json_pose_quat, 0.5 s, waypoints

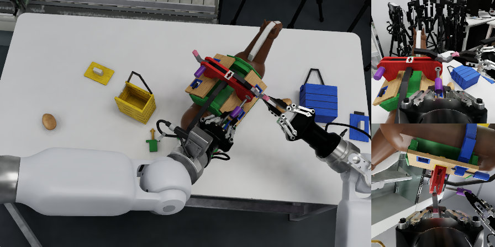R 549 -216 295, 53 82 22, -78 58 -24, 10. L 518 -145 262, 70 -50 -50, -58 -81 0, 15. Camera 184 -41 1081, 35 1 -94, 4 -100 0
{"right": {"position": [0.549, -0.216, 0.295], "rotation": [0.729, -0.364, 0.506, 0.283], "gripper": 0.010}, "left": {"position": [0.518, -0.145, 0.262], "rotation": [0.153, 0.826, -0.264, 0.474], "gripper": 0.015}}

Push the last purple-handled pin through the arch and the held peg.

{"right": {"position": [0.550, -0.215, 0.294], "rotation": [0.722, -0.337, 0.521, 0.307], "gripper": 0.000}, "left": {"gripper": 0.000}}
